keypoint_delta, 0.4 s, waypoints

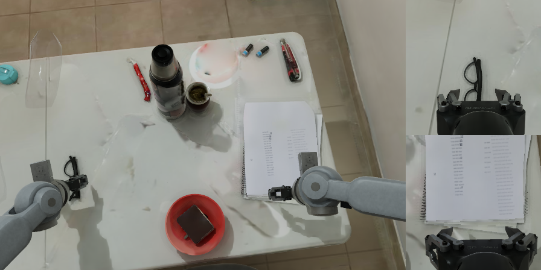R 251 1129 216, 0 99 14, 100 0 3, 101. L -386 1139 263, -8 91 40, 98 -1 22, 72. Camera 1182, 0 94 33, 100 0 0

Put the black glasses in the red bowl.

R514451494503499499494501500 L495525510495500497504500498
